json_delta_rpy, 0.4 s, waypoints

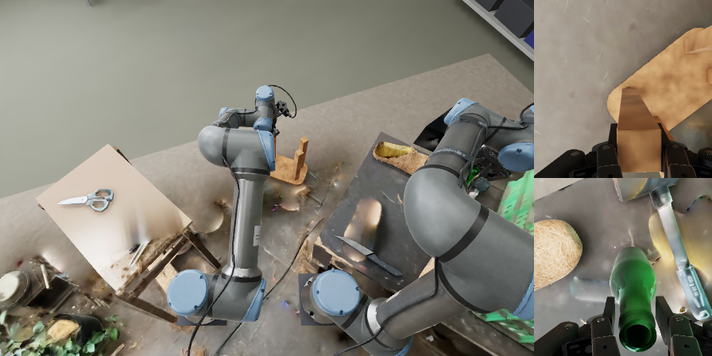R 368 -695 619, 0 0 -100, -83 -56 0, 37. L 802 -35 263, 7 -10 -99, -85 -52 -1, 32. Camera -88 -24 1460, 47 1 -88, 0 -100 -1

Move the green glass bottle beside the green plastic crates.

{"right": {"position": {"x": 0.3, "y": -0.3, "z": -0.1}, "rotation": {"roll": 0.0, "pitch": 0.0, "yaw": -0.1}, "grip": 0.82}, "left": {"position": {"x": -1.8, "y": -1.3, "z": -0.9}, "rotation": {"roll": 0.0, "pitch": 0.2, "yaw": -0.1}, "grip": 0.00}}
